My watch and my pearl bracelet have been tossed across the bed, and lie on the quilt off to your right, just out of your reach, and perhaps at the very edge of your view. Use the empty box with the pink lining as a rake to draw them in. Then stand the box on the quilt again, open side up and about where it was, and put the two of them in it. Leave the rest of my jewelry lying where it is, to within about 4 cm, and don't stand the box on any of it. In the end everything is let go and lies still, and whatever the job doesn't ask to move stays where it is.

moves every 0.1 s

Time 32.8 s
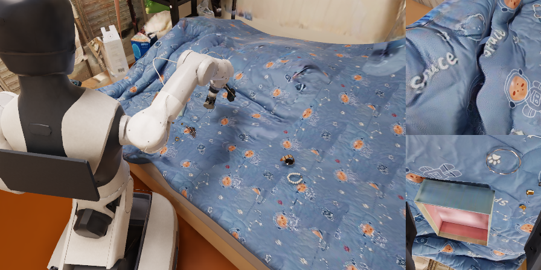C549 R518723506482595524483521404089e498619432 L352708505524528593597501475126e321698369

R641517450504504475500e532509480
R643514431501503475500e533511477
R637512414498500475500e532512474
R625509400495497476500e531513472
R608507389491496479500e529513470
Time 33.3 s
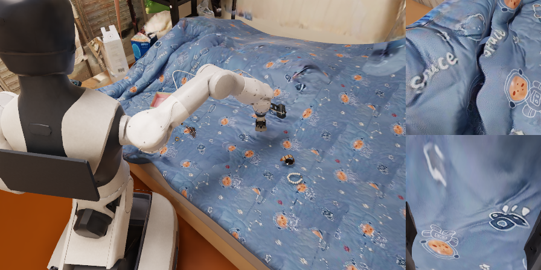C549 R585730466524594524496526404089e514625420 L352708505524528593597501475126e321698369

R590504385489495483500e526513469
R571502388488493486500e523513470
R553502394487492490500e519512472
R537501406488493494500e515511475
R524500421490494496500e512509479
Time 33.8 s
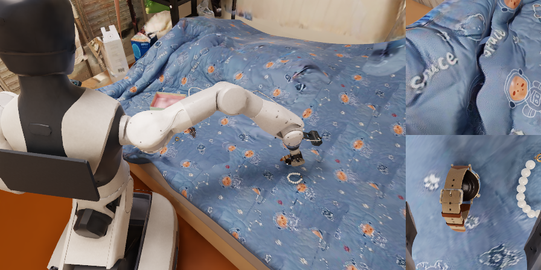C549 R614732415539591511512506401089e524631407 L352708505524528593597501475126e321698369

R514501441492495498500e508506484
R507501464495497500500e505504490
R503499486e502502496
R502499497
hold
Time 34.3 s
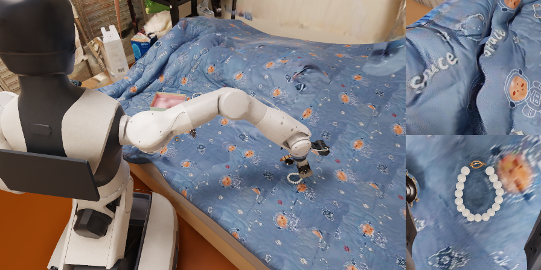C549 R617732402540592507516500401089e526633402 L352708505524528593597501475126e321698369

hold
hold
hold
R496513498500500505487
R492525496500500509487
R493528495500500508491
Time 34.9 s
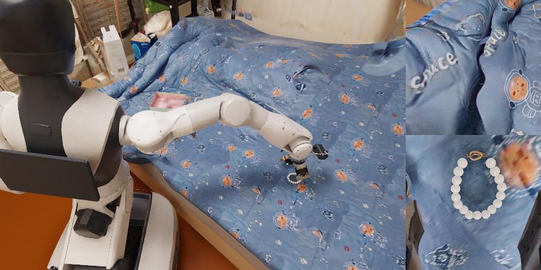C549 R615738401532595507515502401077e527638399 L352708505524528593597501475126e321698369

R496523498500500506500
R498516499500500504500
R500513499
R500512499
R499511498500500501500
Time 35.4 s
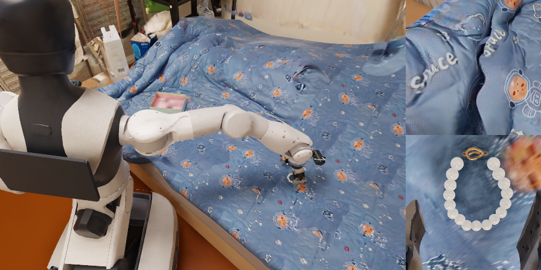C549 R614746401527596507515503401076e529647395 L352708505524528593597501475126e321698369

R500509498
R500508499
R500507501
R500506501
R501507500
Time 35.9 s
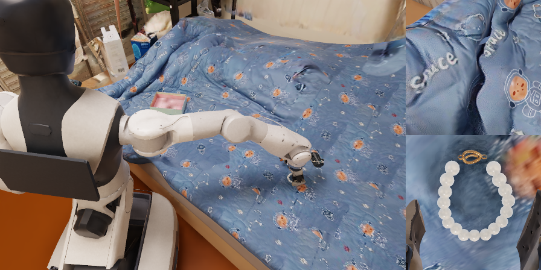C549 R613750401526596507516503401076e528651393 L352708505524528593597501475126e321698369

R501505500
R500502499
hold
hold
hold
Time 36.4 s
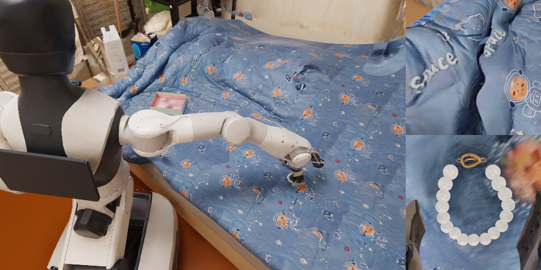C549 R614751400527596507515503401076e528652393 L352708505524528593597501475126e321698369

hold
R499501500500500501460
R499501500500500501460
R500500500500500500471
R500500500500500500480
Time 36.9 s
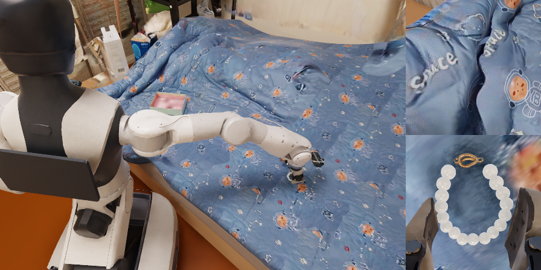C549 R614750402526596508516504401055e528652393 L352708505524528593597501475126e321698369

R500500499500500500480
R500500500500500500480
R496488502500499499490
R495485501
R493473505501500498490
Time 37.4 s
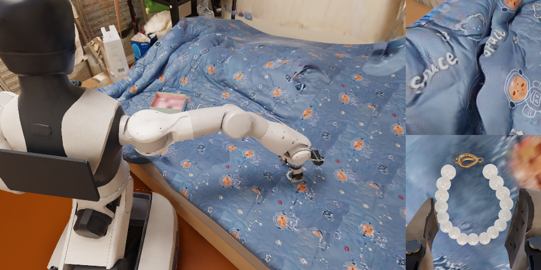C549 R612746402528596508516504401055e528644397 L352708505524528593597501475126e321698369

R487466508499498495490
R481460515499497493490
R476460517499497493490
R474462517499497492490
R483478510499498495490
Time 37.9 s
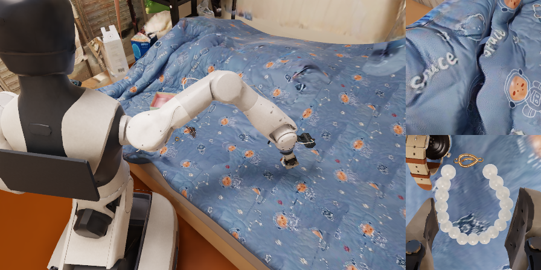C549 R603728410539592509522500402055e519621411 L352708505524528593597501475126e321698369

R493493502
R500499498
hold
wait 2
R500499506e499499501
R497500520500497500490e497499504
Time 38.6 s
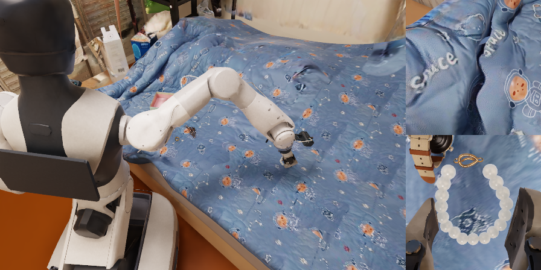C549 R602728411539592508522499403055e517619413 L352708505524528593597501475126e321698369

R492500541501493499490e493498510
R487499561501490498490e488497515
R478500578500487498490e484496519
R468501593501484498490e480497523
R455501604502482498490e476497525
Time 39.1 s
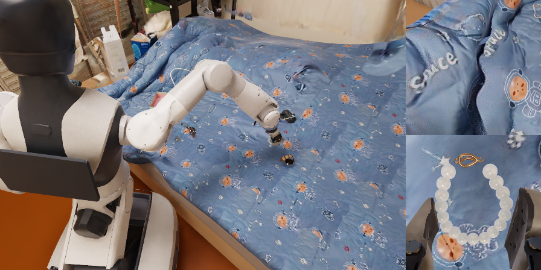C549 R591727447540590517542499409055e509617422 L352708505524528593597501475126e321698369

R441501610501480497490e472498527
R426501614501478497490e469499527
R410501614502477497490e466501527
R395502609502476497490e463502526
R382502600503475498490e461504525
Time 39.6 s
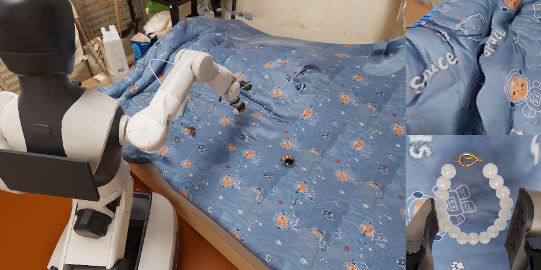C549 R549727502536587534574496432055e492616435 L352708505524528593597501475126e321698369

R372502589504476499490e460505522
R366501574503477499490e460506519
R362500560504477499490e460506516
R364498545505479500490e461506513
R371498531504481501490e464507510
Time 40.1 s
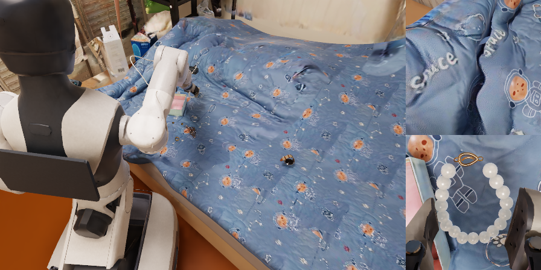C549 R483726534522583552594497465055e473619443 L352708505524528593597501475126e321698369

R383496520504483501490e468507507
R398495511503486502490e473507505
R417496504503489502490e478506503
R440497501502492501490e483504502
R464499499501495501490e490503501
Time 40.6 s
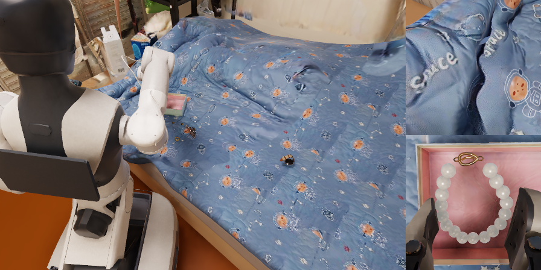C549 R441724538509580559599500485055e461621445 L352708505524528593597501475126e321698369

R485499500e497502501
R497500500
hold
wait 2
R500514499495500501490
R500526498489501501490
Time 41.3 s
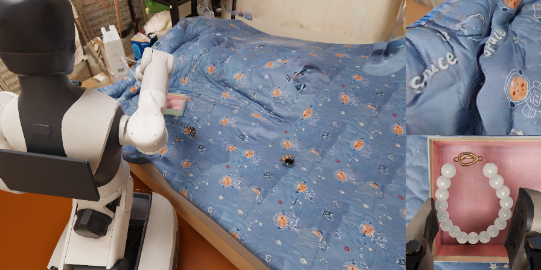C549 R439727537508583555599500485055e459624446 L352708505524528593597501475126e321698369

R500531499488501501490
R499530501489500502490
R501530501491500502490
R501527501493500501490
R499518500496500500490
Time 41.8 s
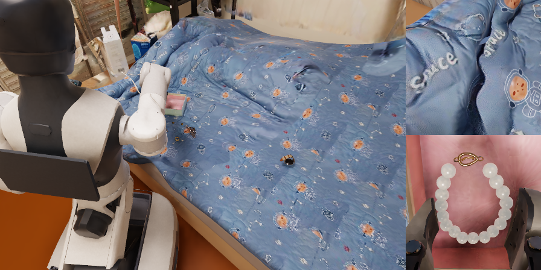C549 R439741536506592539599500485055e455640448 L352708505524528593597501475126e321698369

R499514502499500500490
R499513502499500500490
R499514500
R498511500499500500490
R499508500
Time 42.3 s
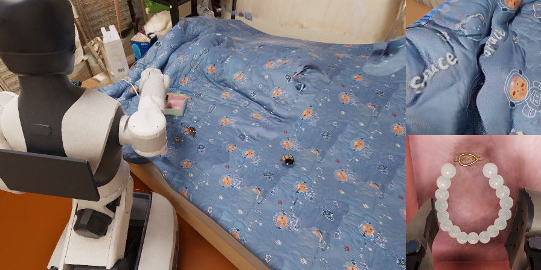C549 R439747536506593537599500484055e453648448 L352708505524528593597501475126e321698369

R499507501
R499507501
R498507500
R498507500
R498505500
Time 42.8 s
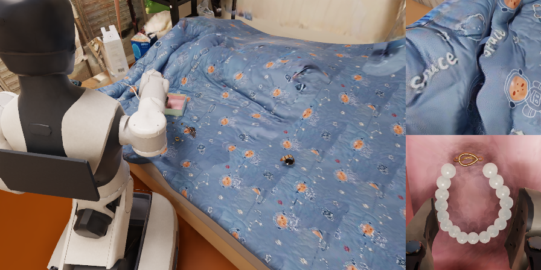C549 R439751536506593537599500484055e452652447 L352708505524528593597501475126e321698369

R499502500
hold
hold
hold
R499499501500499500515
R499498501500499500515
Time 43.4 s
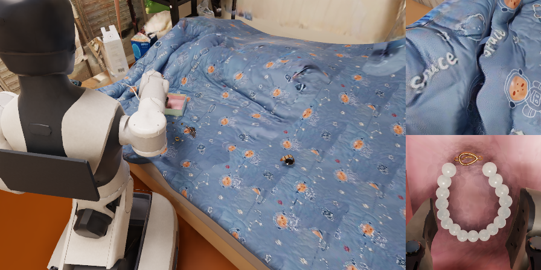C549 R439751536506593537599500485061e452651447 L352708505524528593597501475126e321698369

R499488501500500500512
R499479500
R500463502503500500500
R501455501504501500500
R500446500508501500500
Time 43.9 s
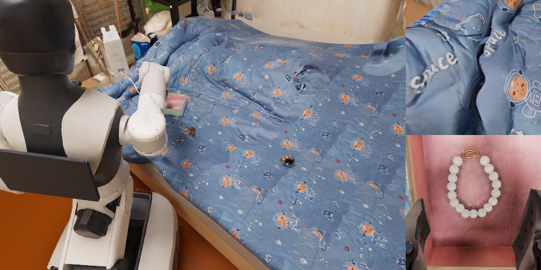C549 R439736537508590542599499485068e455637448 L352708505524528593597501475126e321698369

R499442500512500499500
R499465497507500500500
R499489497e508490498
R500502496
R500501498
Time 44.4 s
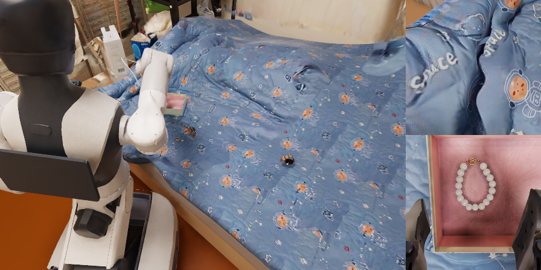C549 R439724537508586550599500485068e460623446 L352708505524528593597501475126e321698369

hold
hold
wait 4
R507501501499501500500e502501500
R529502502499505500500e508500500
R562503503499511499500e518499499
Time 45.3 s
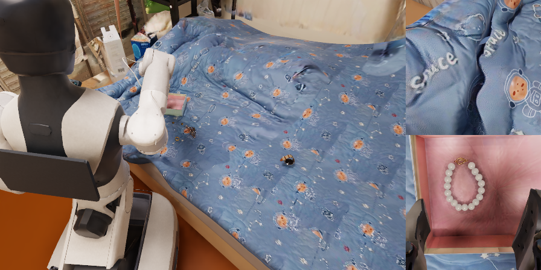C549 R447725537510587548598500480068e463623446 L352708505524528593597501475126e321698369

R593503500497516499500e527498498
R617503493497520500500e535498495
R637501483498525500500e541498492
R650501467498528501500e546499488
R656499450498529501500e548500484
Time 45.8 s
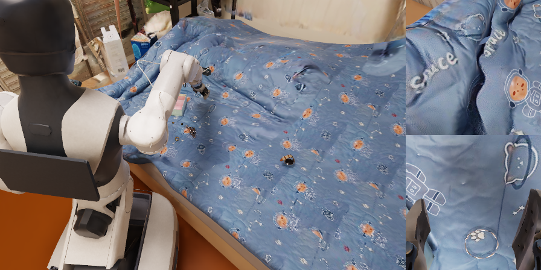C549 R510727526525590535582500443068e481623442 L352708505524528593597501475126e321698369

R596498466499517500500e529500489
R594497456499518500500e529501487
R616498431500524502500e539502480
R595497442499519499500e530501484
R582497436499518500500e528502482
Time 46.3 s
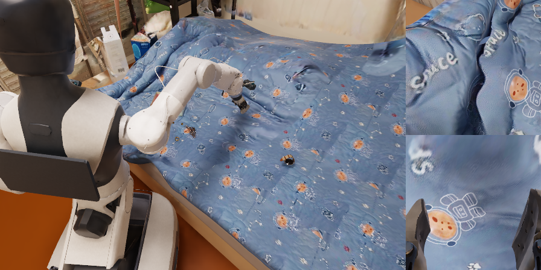C549 R559728499533592523558499419068e499624434 L352708505524528593597501475126e321698369

R595495415502523501500e535504475
R577497428500518499500e526503480
R561498429499515500500e522504481
R567496413501518500500e527505474
R576497385499522498500e531507468
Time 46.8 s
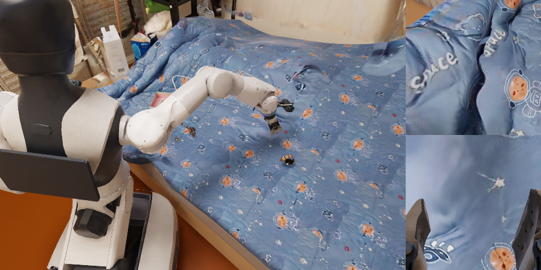C549 R598727455538592511527500404068e512627422 L352708505524528593597501475126e321698369

R555496401500518499500e524506472
R540495419500514499500e518506476
R527496440500510499500e513505482
R516497466500506499500e507503489
R507497489e503501496
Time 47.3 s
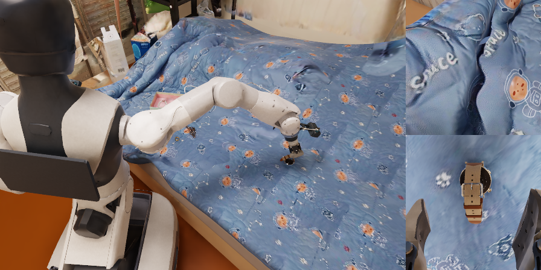C549 R613726423540592502509499400068e520629413 L352708505524528593597501475126e321698369

R502497501
R501498503
R501498503
R501498503
R501498503
R501499503
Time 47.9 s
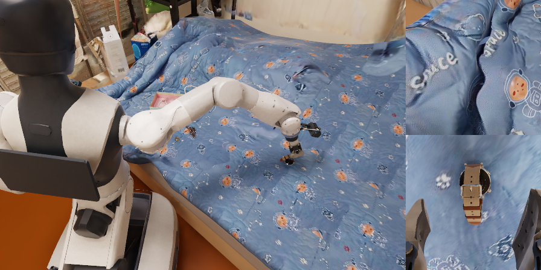C549 R613726423540591503508500400068e520629412 L352708505524528593597501475126e321698369

R501499502
hold
hold
hold
R498512500500499501481
R496521500500499502481
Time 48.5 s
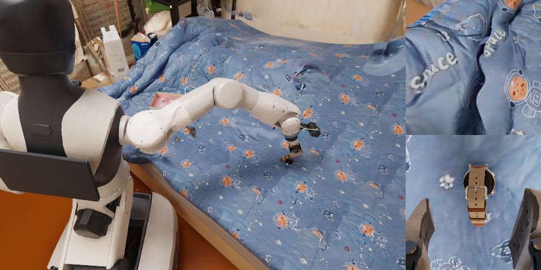C549 R613728424540592504509500400057e520630412 L352708505524528593597501475126e321698369

R497518498500500502489
R499514499
R499514500500499501500
R498515498
R499511498
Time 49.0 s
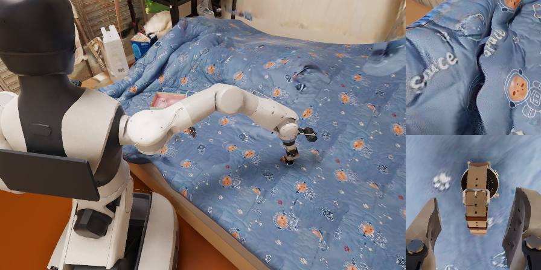C549 R612735424538592504510500400051e522636412 L352708505524528593597501475126e321698369

R500509499
R501508499
R500508498
R500507498499500501500
R500507498
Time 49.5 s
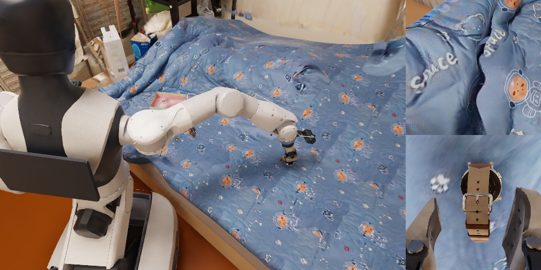C549 R611739425537593504510500401051e522639411 L352708505524528593597501475126e321698369

R501506498
R500504498
R501501498
hold
R500501498
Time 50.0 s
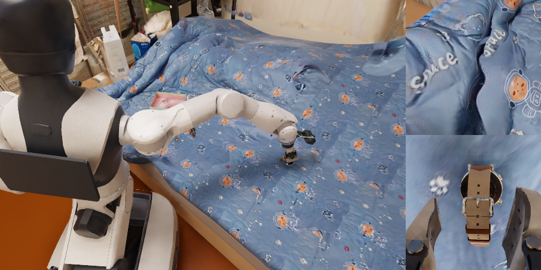C549 R612740425537593503511499401051e522640411 L352708505524528593597501475126e321698369

R500501498
R500501498
hold
hold
hold
R500500500500500500460
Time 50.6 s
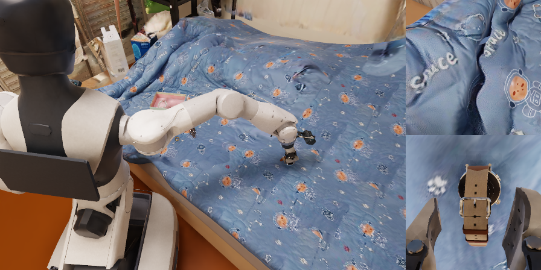C549 R612740424537593503510499401044e522640411 L352708505524528593597501475126e321698369

R500500500500500500460
R500500500500500500472
R500500500500500500490
R500500500500500500492
R500500500500500500492
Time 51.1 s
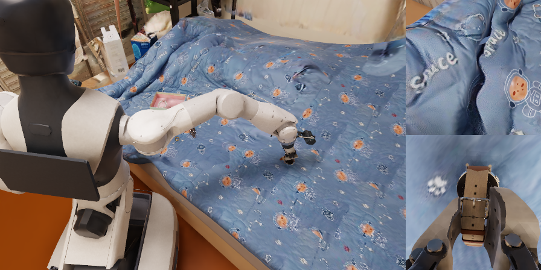C549 R612740424537593503510499401017e522639411 L352708505524528593597501475126e321698369

R500500500500500500492
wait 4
R497486502
R494471504501499499490
R490463511501497498490
R485464512500497498490
R480465515500496498490
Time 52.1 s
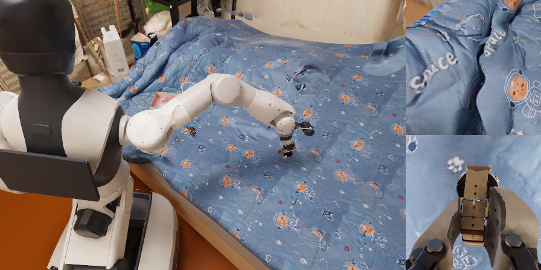C549 R606727428539592505513500401017e517626415 L352708505524528593597501475126e321698369

R477465517500495498490
R485479510500496499490
R496492502
R500499497
hold
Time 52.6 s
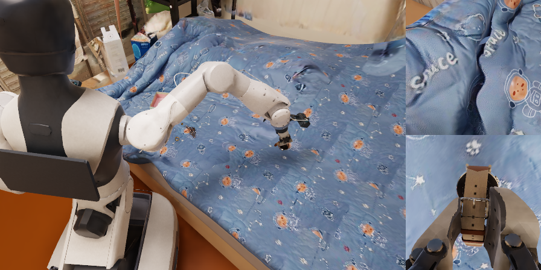C549 R601720432539592507517501401017e512617418 L352708505524528593597501475126e321698369

hold
hold
hold
hold
hold
R498500505499499500490e498499502
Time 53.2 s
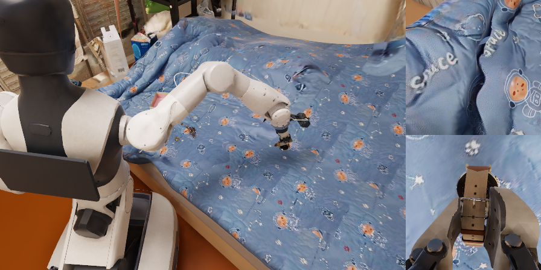C549 R601720431539592507517500401017e512617419 L352708505524528593597501475126e321698369

R490502521499496500490e494499506
R479503545500491500490e489497511
R467505565500487500490e484496515
R453507580500483500490e480496518
R438507593501479500490e476496521
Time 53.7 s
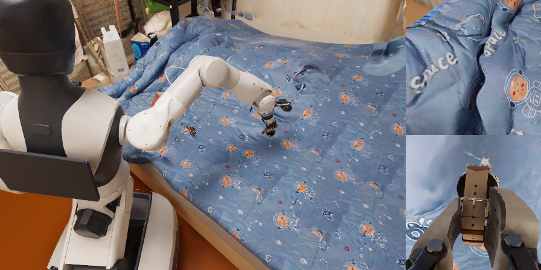C549 R586721460538591514538499408017e505615425 L352708505524528593597501475126e321698369

R422507600501476500490e471496523
R407507601501474499490e468497523
R393506599501472499490e466498522
R380505592501471499490e464499521
R371503583503471499490e463500519
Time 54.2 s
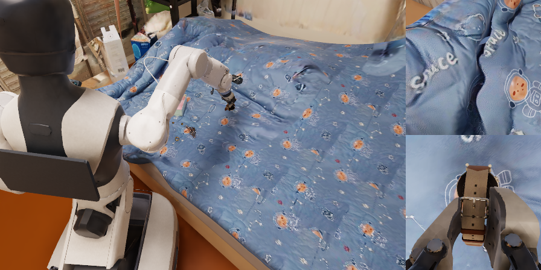C549 R536723509530589533577497436017e488614436 L352708505524528593597501475126e321698369

R366502570504471500490e463501516
R368501555504473500490e464502514
R374499540504476500490e467502511
R386498528504479500490e471502508
R404497517503482501490e476502506
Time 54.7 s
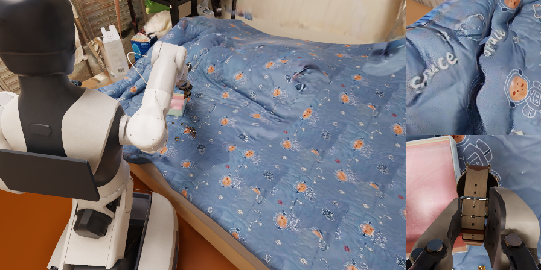C549 R475721532514586550597499475017e472614441 L352708505524528593597501475126e321698369

R428498509502487501490e482502504
R458499504502493500490e490502502
R483500501e496501501
R496501499
hold
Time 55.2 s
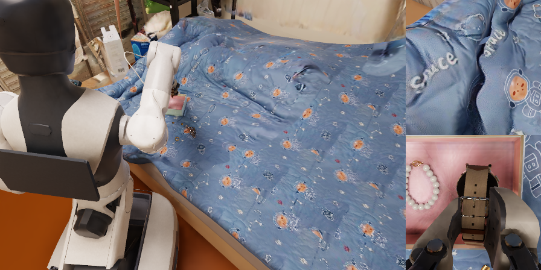C549 R460721533509585552599500485017e467616443 L352708505524528593597501475126e321698369

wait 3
R500514500494500501490
R499527499489500502490
R501532501490500502490
R501529502493500501490
R501520502496500500490
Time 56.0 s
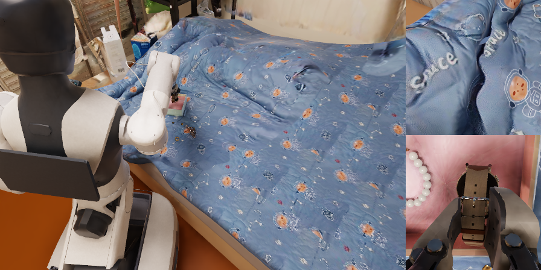C549 R459733533506592539599500484017e466626446 L352708505524528593597501475126e321698369

R500516501
R500514502499500500490
R500514500498500501490
R500512501
R502506501
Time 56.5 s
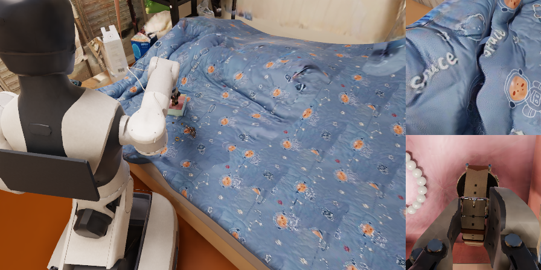C549 R459739533505593537599500484017e465633447 L352708505524528593597501475126e321698369

R502505500
R501505501
R501507501
R501507501
R501507501
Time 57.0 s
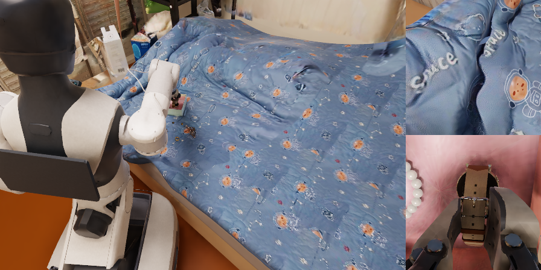C549 R459742533505593537599500484017e465635448 L352708505524528593597501475126e321698369

R501505501
R501502501
hold
hold
hold
hold
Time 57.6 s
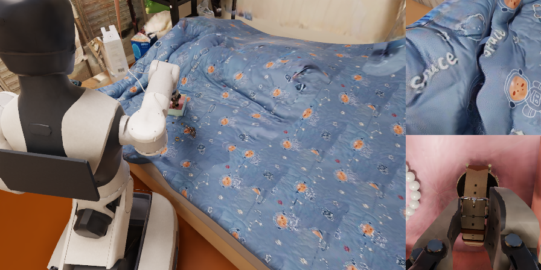C549 R459743533506593537599500484017e465636448 L352708505524528593597501475126e321698369

hold
hold
R500499500500500500533
R500499500500500500533
R500490500500500500525
R500481500500500500507
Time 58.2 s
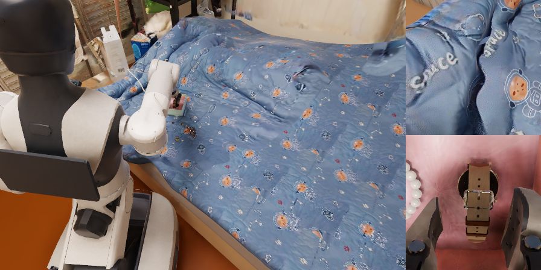C549 R459741533506593537599500485049e465633447 L352708505524528593597501475126e321698369

R500470500502500499500
R500464498503500499500
R500458497507500499500
R500455497510501499500
R498457493512501499500
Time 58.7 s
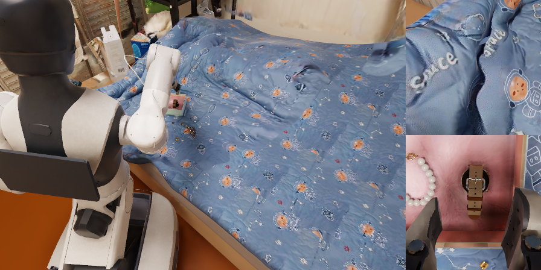C549 R460721533508587549599499485049e467617443 L352708505524528593597501475126e321698369

R498458492515500499500
R498477491508500500500
R499494493
R499501497
hold
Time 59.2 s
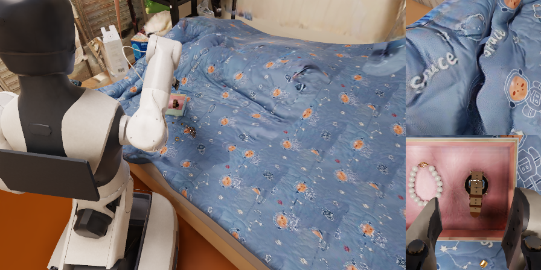C549 R459713531509581558599499486049e469608439 L352708505524528593597501475126e321698369

hold
hold
hold
hold
hold
